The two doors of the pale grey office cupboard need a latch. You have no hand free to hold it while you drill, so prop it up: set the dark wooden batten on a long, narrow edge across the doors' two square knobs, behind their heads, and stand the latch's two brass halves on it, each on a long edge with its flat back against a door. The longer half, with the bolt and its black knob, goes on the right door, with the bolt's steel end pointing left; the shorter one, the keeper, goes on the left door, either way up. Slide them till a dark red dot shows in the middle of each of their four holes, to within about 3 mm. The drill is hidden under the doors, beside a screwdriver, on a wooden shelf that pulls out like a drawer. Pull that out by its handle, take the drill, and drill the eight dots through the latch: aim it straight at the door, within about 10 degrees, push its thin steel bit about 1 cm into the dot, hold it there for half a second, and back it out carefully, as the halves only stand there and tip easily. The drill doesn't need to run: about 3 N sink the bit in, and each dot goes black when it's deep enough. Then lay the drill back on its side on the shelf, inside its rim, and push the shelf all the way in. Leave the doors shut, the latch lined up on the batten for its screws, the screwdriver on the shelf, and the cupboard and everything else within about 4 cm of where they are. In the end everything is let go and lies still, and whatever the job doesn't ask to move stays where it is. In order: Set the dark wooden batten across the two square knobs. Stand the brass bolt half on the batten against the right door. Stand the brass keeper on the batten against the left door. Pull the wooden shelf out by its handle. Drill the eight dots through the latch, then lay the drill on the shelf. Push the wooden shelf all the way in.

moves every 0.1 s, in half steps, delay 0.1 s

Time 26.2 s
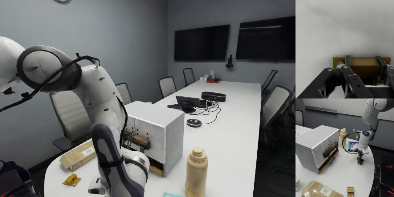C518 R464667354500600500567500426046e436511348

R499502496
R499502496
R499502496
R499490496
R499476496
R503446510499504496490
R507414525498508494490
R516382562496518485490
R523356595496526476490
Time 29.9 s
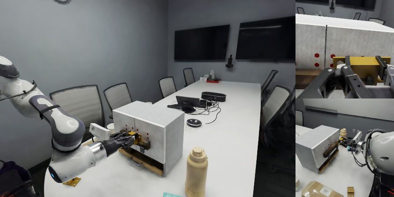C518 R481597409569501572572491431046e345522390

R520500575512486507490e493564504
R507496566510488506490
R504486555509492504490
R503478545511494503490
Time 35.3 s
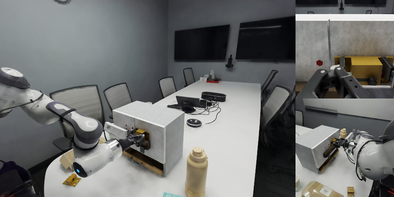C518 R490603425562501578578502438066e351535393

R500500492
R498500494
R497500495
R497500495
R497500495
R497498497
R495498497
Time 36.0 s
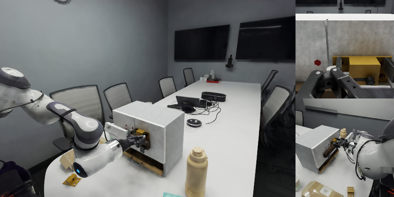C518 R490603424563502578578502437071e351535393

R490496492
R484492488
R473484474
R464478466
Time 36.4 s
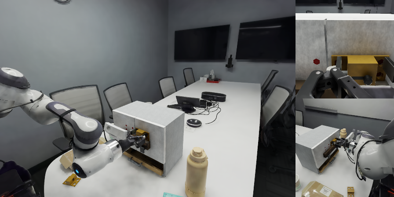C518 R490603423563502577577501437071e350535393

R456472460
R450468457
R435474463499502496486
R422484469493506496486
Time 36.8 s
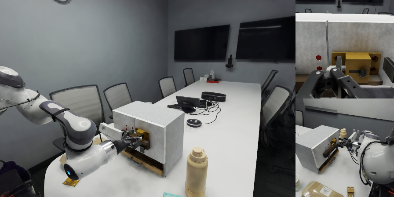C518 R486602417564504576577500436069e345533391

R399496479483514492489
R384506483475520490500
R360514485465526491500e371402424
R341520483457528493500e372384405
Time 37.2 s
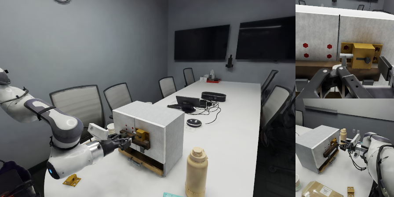C518 R473603413570509571572491431057e332527386

R332524482450528499500
R329526478448526505500
R339526478446522514500
R350524479446518522500e478368417
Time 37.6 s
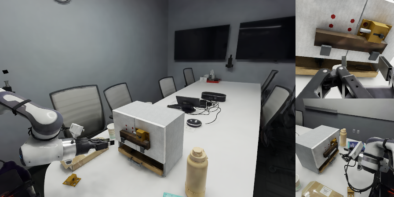C518 R448610411578526556562472427057e314514372

R365526481444514531500e516372442
R378528484446512539500
R391532493448508547500
R401534501451504552500
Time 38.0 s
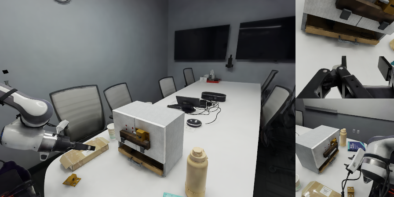C518 R425617406575553539563460433057e311499361

R413536508454500555500
R424538511455496557500
R436540515461494558500
R440542518466492559500
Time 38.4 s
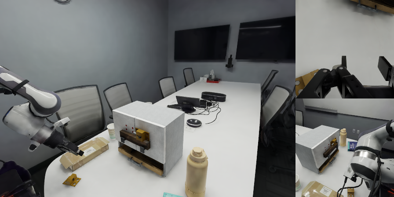C518 R410623404558579521573462443057e324488364

R449542517471490555500
R453540518474488552500
R457544517478486549500
R458550515479482547500
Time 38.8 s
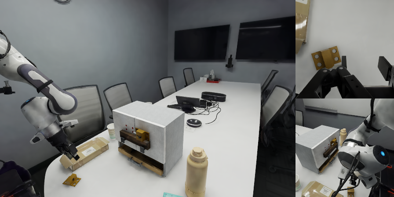C518 R402630405533594508584475452057e348482372

R457564511481478546500
R456578507482472544500
R460596504489470536500e615570545
R465612499491468527500
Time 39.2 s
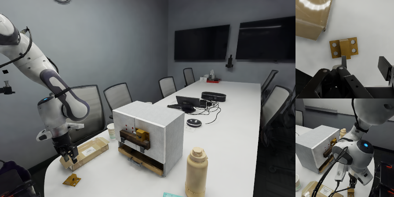C518 R395637407510599503593492463057e369484377

R473608492492478519500
R479598491492486510500
R487576497495494503500
R490558501
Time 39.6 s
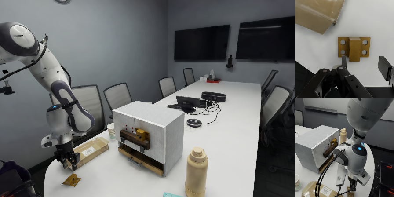C518 R392647406500600501597500474057e380491381

R492544502
R496536501
R499532498
R499532496
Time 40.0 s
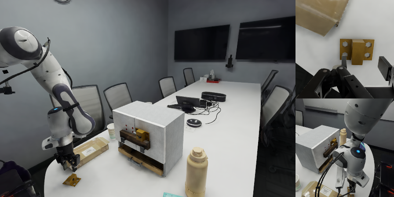C518 R391650407500600501597500476057e380494382

R498532494
R498532492
R498530492
R498522494
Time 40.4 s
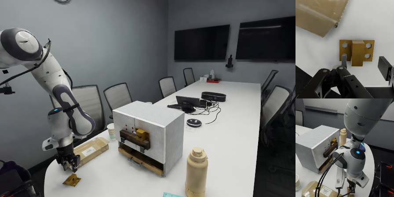C518 R391651407500600501597500475057e380495383

R499512498
hold
R501496504
R501492504
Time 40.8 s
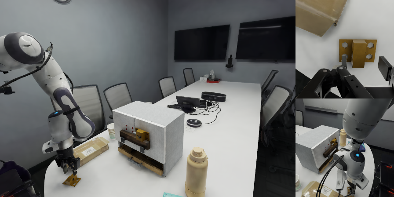C518 R391654406500600499597499475057e380497384

R500492500
R499494498
R499494498
R499494498
R499494498
R499494498
R499494498
R499494498
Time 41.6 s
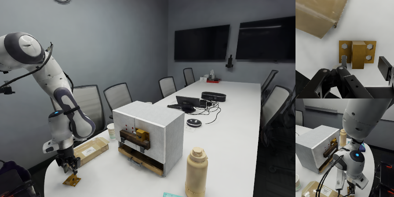C518 R391654406501600500597499475057e380497384

R497496497
R497496497
R497498497
hold
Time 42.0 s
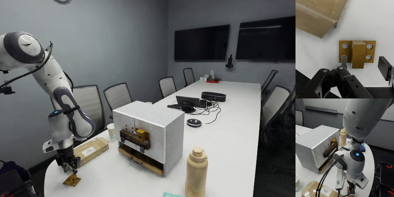C518 R391654406500600500597500475057e380497384

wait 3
R500506500
R500512500
R499528498
R499544498
R501558498
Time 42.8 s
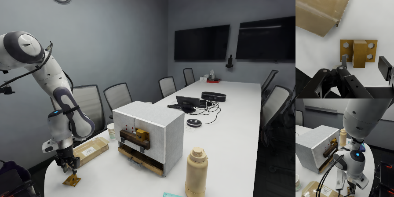C518 R391654406500600500597500475057e381497384

R504566499
R504568501
R505564505
R506554509
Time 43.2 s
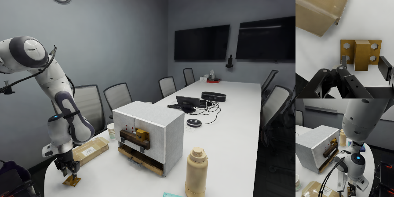C518 R390659405500600500597500475057e383500385

R506546509
R506536509
R504528509
R504524509
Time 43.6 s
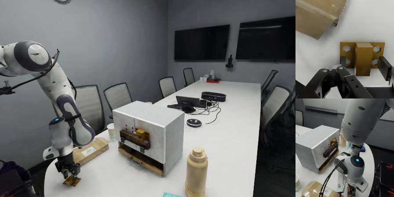C518 R390663405500600500597500475057e384503386

R506522509
R506522507
R506522507
R505522505
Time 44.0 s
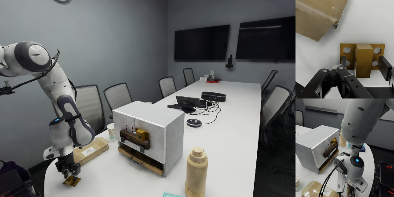C518 R390663405500600500597500475057e384504386

R503518503
R501510502
hold
hold
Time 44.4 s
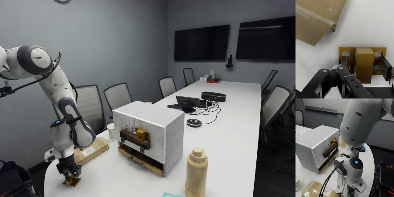C518 R391666406500600500597500475057e384506387

R500494500
R500494500
R499494498
R499494498
R499494498
R499494498
R499494498
R499494498
R499494498501500502460
R499494498501500502460
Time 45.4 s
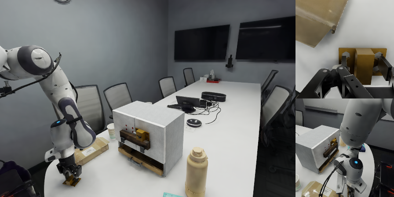C518 R391666406500600500597500475055e384507387

R499496498500500500460
R501498498500500500460
R499500498500498500466
R499500498500498500475
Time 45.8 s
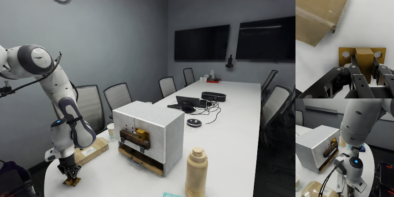C518 R391666406500600500597500475026e385506387

R499500498500498500475
R499500498500500500475
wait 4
R502490501
R502478501
R507452504499502498490
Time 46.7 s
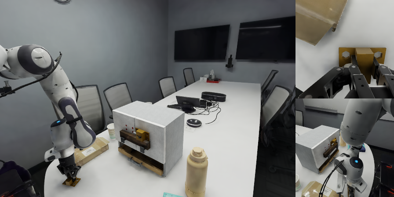C518 R391666406499600500597501475026e385505387

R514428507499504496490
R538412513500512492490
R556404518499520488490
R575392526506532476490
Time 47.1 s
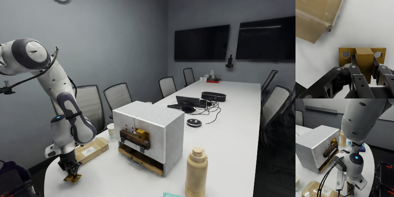C518 R394659407501600500596499473026e382500385

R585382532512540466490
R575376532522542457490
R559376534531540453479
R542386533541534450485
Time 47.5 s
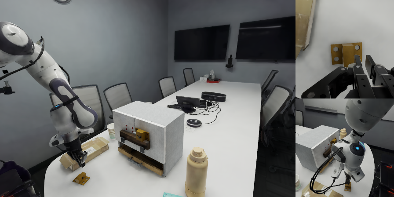C518 R408643410518598504589485457012e371491381

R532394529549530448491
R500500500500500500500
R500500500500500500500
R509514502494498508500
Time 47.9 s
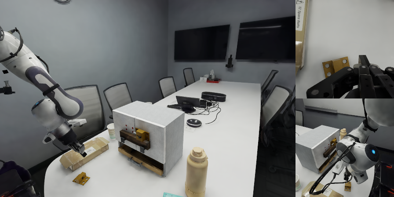C518 R411632413537591516581476446000e356482375

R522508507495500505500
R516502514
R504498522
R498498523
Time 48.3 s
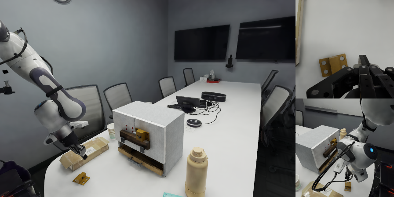C518 R413634411536592514581477446000e359482375

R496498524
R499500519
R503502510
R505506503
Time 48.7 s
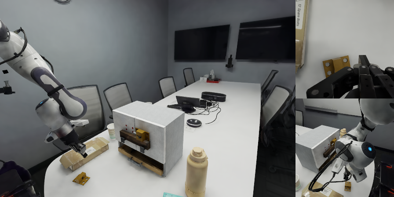C518 R412633414534593515582478447000e359483376

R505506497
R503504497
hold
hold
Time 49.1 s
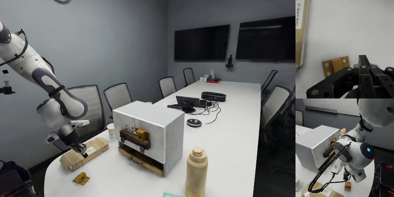C518 R413634414535593514582477448000e359484377

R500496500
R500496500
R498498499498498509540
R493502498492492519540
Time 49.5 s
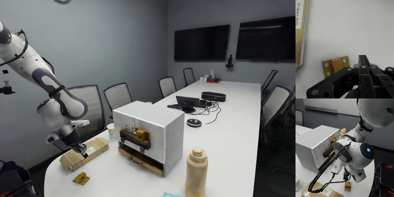C518 R412634413534593514582477448002e360484377

R486514493492486527540
R480522493493480531540
R471530491498478532535
R462534489501478529526
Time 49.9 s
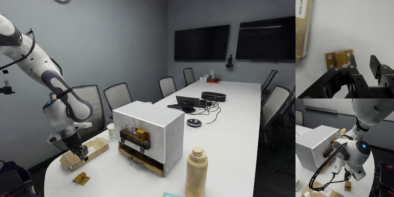C518 R410638411523597510587484454035e370485378

R452538490507480525517
R448542491509480520509
R460542498512484513500
R473542499510486508500
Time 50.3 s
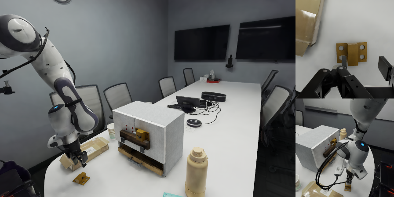C518 R404645409508599512592497461057e388487375

R485540500507490502500
R490538503504492499500
R491532504503494497500
R492524510503494497500e519514501
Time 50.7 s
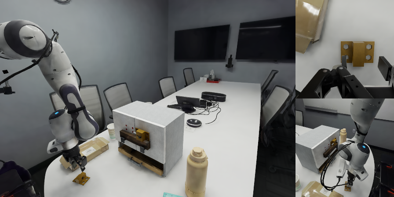C518 R403649408504599515593501463057e396489374

R494516510503494497500e516508498
R498512507
R501508504
R499506504
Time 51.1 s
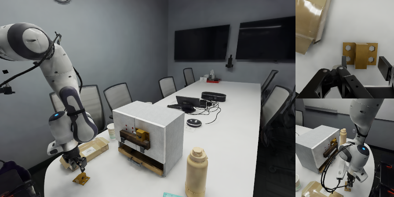C518 R402652409504599515594501465057e398491374

R497506505
R495506505
R496506501
R497504497
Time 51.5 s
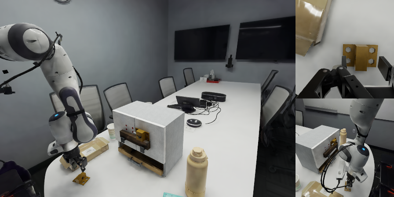C518 R402652410505599516594501465057e398491374

R500502494
R500500494
R501498498
hold
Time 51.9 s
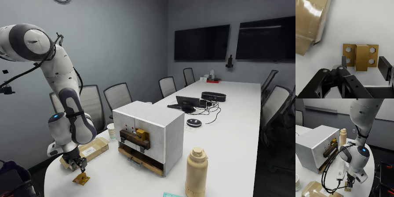C518 R402653409505599516594501466057e399491374

R499496502
R499496502
R500496500
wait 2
R501504498
R504512493500502500500
R506526490
R508542490
R506552492
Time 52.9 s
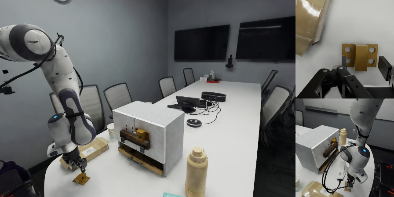C518 R402654409506598516594500465057e400492374

R505560497
R503558503
R503554510
R503544512
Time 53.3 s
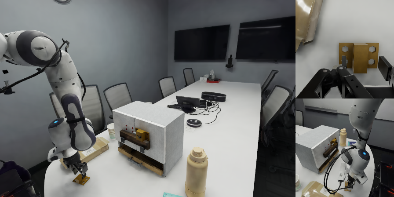C518 R403659407507599516593500463057e403495375

R503536510
R503526510
R502520508
R503516505e514516498
